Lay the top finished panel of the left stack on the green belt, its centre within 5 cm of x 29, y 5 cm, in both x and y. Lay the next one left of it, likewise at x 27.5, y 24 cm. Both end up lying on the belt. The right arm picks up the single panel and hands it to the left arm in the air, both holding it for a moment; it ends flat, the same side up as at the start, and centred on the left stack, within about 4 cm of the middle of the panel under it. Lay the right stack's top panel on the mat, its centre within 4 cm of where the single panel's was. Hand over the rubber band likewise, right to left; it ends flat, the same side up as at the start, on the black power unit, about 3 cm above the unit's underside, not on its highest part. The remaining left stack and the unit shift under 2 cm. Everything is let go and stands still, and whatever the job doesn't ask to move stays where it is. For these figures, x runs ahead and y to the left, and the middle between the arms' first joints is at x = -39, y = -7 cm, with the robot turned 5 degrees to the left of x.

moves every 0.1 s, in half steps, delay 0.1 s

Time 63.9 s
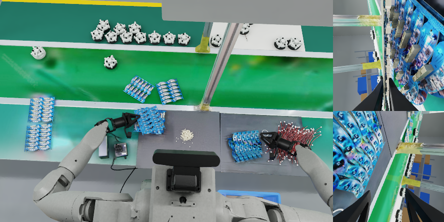C569 R634827345422542547465409522049e669735236 L461832372589525538477597490009e377773259

R561542520e476574510 Le490486509
R540526521e482554511 L495498505
R521512519e490534509 L499498502
R506498515
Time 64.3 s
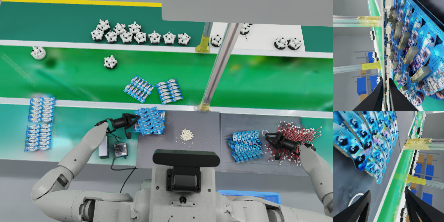C569 R642833347423542547464409523049e666743236 L461832372589525538477597490009e376772260

R497496503 L503504497
hold
hold
hold
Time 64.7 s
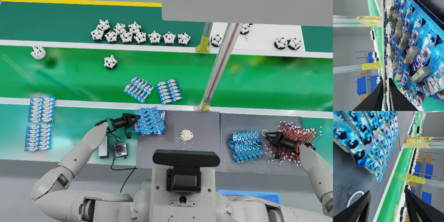C569 R642833348422542547465409522049e666744237 L461832372589525538477597490009e376772260

hold
L502498501495500512526
L504498501489500523526
L502504500491502529521
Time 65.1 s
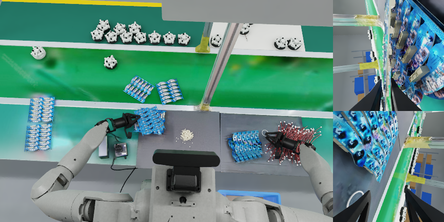C569 R642832348422542547465409522049e666744237 L461834372587534537469594485030e375770261

Re507484511 L500510502492502525500
Re508480515 L487510497496500516500
R503496505 L479502489
R503490512 L467494483e474464496
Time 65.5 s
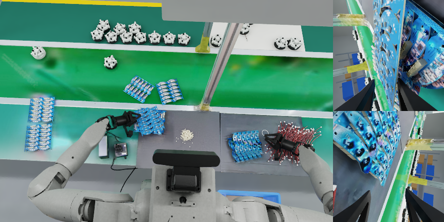C569 R641833347422542546465409523049e667742238 L459833373583544536460590483033e372766262

L464494478e472458495
R490526502 L462460481
R483546513 L463428484
R478544526e480554517 L480422478501504498500
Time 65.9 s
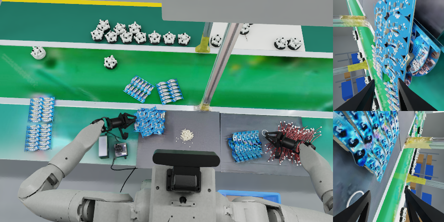C569 R640837349422542547464409522049e665746240 L453823369583543535460590483033e366756260

R471540524e483544523 L492440469501506498500
R475520525 L546470452503510489500
R483496531 L591496434504514483500
R481492523 L620508427503516479500
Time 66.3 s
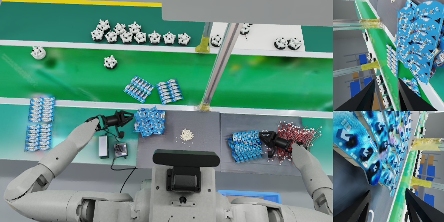C569 R636842352422542546465409523049e662753242 L458815364587536533465593489033e364752259

R476498518 L627506429504516476500
R473502515e504494516 L622498437506516476500
R471500515e505492519 L621498439506516476500
R484496512 L575500461502508485500
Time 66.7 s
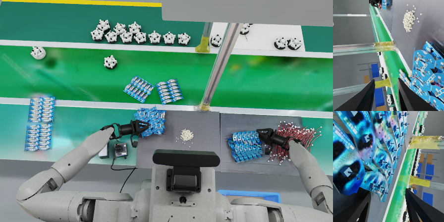C569 R630842354422541546466409523049e662753243 L481815351595521524479598496033e369761257

R501490514 L531502484499502494500
R503496503 L501504496
L494504501
L498504500
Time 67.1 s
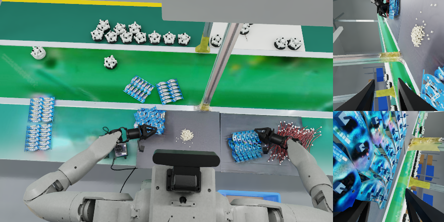C569 R630841356422542546465409522049e663753244 L486815348596517522483599496033e372766256

L500504498
L500504498
hold
hold
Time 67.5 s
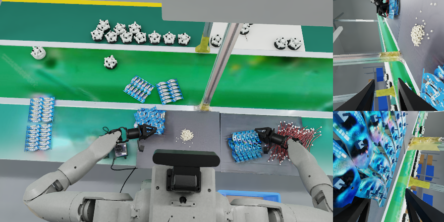C569 R630841356422542547465409522049e663752244 L486815348596517522483598496033e371766256

hold
hold
R498492500504500507460
R498484500507500513460
R500484498510500514465
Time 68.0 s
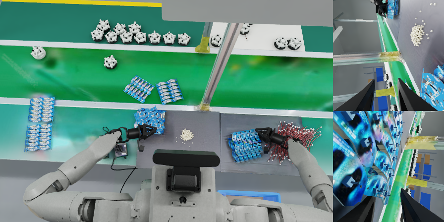C569 R631838357420537548469407519016e662753244 L486815348596518522483598496033e371766256

R498486499510500516485
R495486497508506517486
R496486499510510516486e501498494
R495480497513518517486e506488484
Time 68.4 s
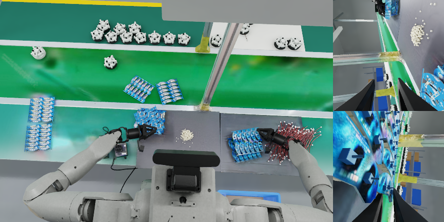C569 R631834357419523554481403512015e662753243 L486815348596518522483598496033e371766256

R499480496510526514490
R499474496510530516490
R499478488510528514490
R497494486504514509490
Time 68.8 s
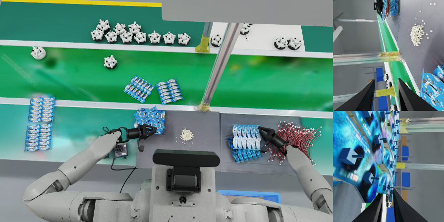C569 R631828358430509571493400506015e663751240 L486815348596518522483598496033e371766256

R495504487e496508483
R499502496e495510489
hold
R494508493
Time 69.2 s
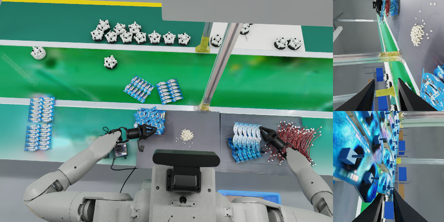C569 R632827358431508572494400505015e663751237 L486815348596518522483598496033e371766256

R494508493
R497502497
hold
hold
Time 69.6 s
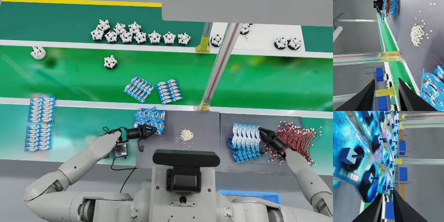C569 R631829357431508572495400506015e663751237 L486815348596518522483598496033e371766256

hold
hold
R472500513497498497490
R444502524496498493490
R439498528499498494490
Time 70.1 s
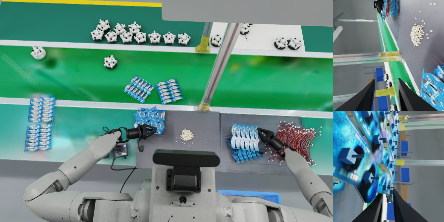C569 R626831358430513570491401510015e663752237 L486815348596518522483598496033e371766256

R436492532499498496490
R436496532496498493490
R440494531497498495490e486528503
R435494530499496496490e483534504
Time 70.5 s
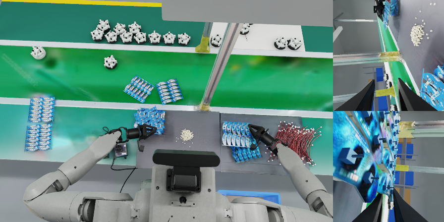C569 R614830363430519569486402512015e661755239 L486815348596518522483598496033e371766256

R433500531497498495490
R439500528497498495490
R438492532499496494490
R434496535498498492490
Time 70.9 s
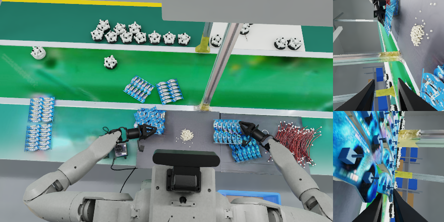C569 R603831368429525566481403516015e658761240 L486815348596518522483598496033e371766256

R439492536499498494490
R434492533499496496490
R439498529497498495490
R444494530499498494490
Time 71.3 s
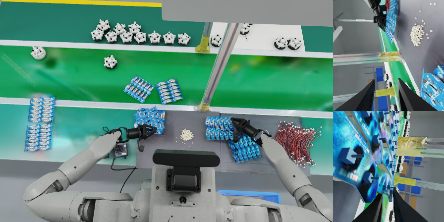C569 R591832373430531564475405518015e655766244 L486815348596518522483598496033e371766256

R466492521
R477502516499500494490
R480516511498500490490
R478514512498500492490
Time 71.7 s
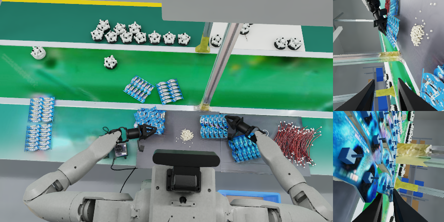C569 R585834375431535563470407520015e652769246 L486815348596518522483598496033e371766256

R482504511
R490506509499502496490
R494510508501502494490
R493510506501500494490
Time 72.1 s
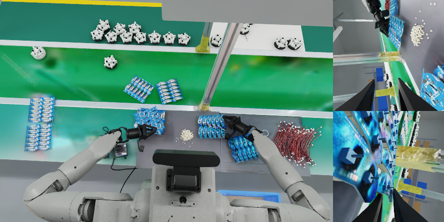C569 R583836376432538563467408521015e651771247 L486815348596518522483598496033e371766256

R491510504499500494490
R493512506499500494490
R494508508499500496490
R496504507
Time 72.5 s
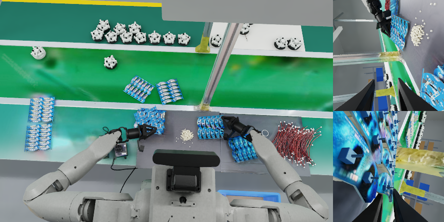C569 R581839376433541562464409522015e650772248 L486815348596518522483598496033e371766256

R499500506
R501498504
R501498504
R501498504
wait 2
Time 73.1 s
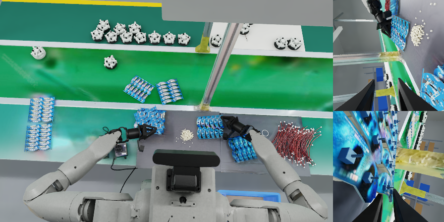C569 R581839377433542562464409522015e650772248 L486815348596518522483598496033e371766256

R499506504490502492522
R496512507478502487522
R496510509475502483519
R497506511476500485500
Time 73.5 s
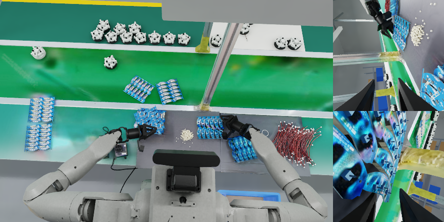C569 R582842377439555557457416534035e650772250 L486815348596518522483598496033e371766256

R503504503481500490500
R507502496488500495500
R517502485493500498500
R523502476
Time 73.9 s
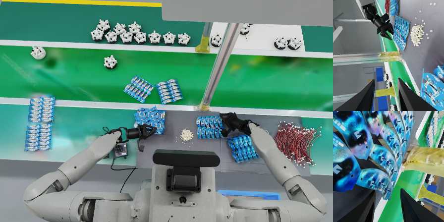C569 R583842377442563551453422542035e651771252 L486815348596518522483598496033e371766256

R528502472
R529506468
R533484467
R536462464
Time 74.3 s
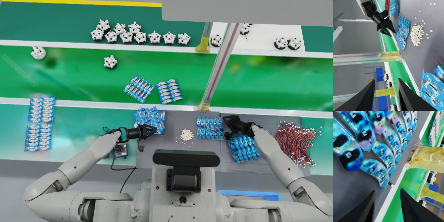C569 R587842373441563551453422542035e655765250 L486815348596518522483598496033e371766256

R554450460494498491500
R570452458490498484500
R598470461478496468500
R617488463467494459500
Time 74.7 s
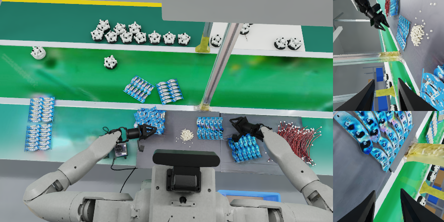C569 R599833365448573544445431548035e663751248 L486815348596518522483598496033e371766256

R624490469464494453500
R623484480466494453500
R622486478466494455500
R623488480466496455500
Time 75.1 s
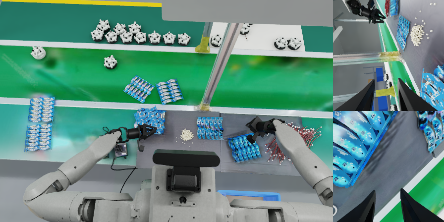C569 R625832359475595520425468558035e667741251 L486815348596518522483598496033e371766256

R614498478470496460500
R607504482473496465500
R589534484483498482500
R575558488494500493500
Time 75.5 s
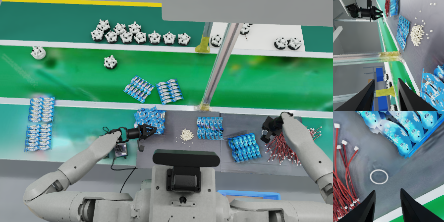C569 R647833355499600502420498559035e667740253 L486815348596518522483598496033e371766256

R542544486
R515524484
R494506493
R495502497
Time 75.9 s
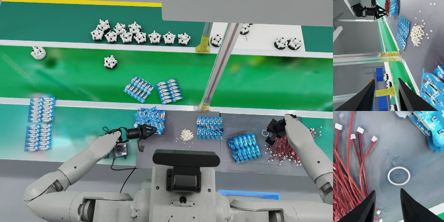C569 R653840353500600500420500560035e667742253 L486815348596518522483598496033e371766256

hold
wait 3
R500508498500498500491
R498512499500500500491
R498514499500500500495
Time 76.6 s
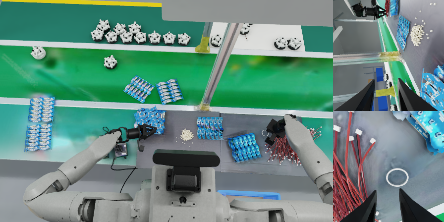C569 R652840353499600500419499559026e666743253 L486815348596518522483598496033e371766256

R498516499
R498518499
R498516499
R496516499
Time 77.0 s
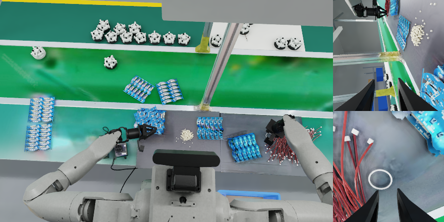C569 R651842353499600501419499559026e666745254 L486815348596518522483598496033e371766256

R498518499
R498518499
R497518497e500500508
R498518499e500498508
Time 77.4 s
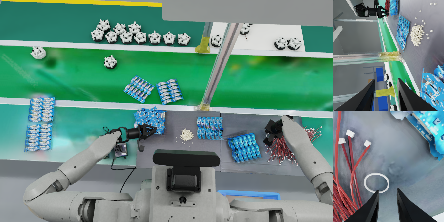C569 R650846352499600500419499559026e665746254 L486815348596518522483598496033e371766256

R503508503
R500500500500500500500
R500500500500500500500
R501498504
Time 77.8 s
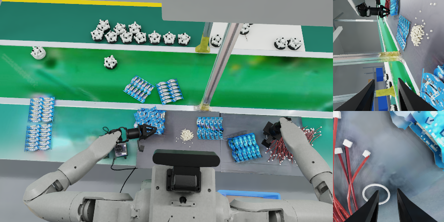C569 R650848351499600499419499559026e665746255 L486815348596518522483598496033e371766256

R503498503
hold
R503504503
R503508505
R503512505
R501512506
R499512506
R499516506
